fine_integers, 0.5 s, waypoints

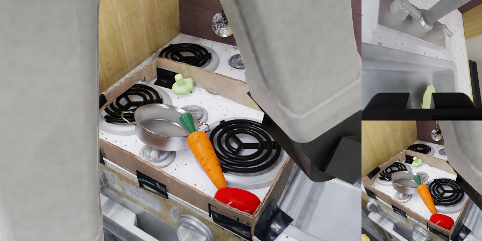R 282 -279 -4, 52 -58 -63, -1 -74 67, 3. Camera -20 -160 340, 61 45 -65, 55 -83 -7
28198,-27855,-381,23300,2389,6580,286

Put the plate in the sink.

27858,-27707,-2484,23398,2379,6601,0
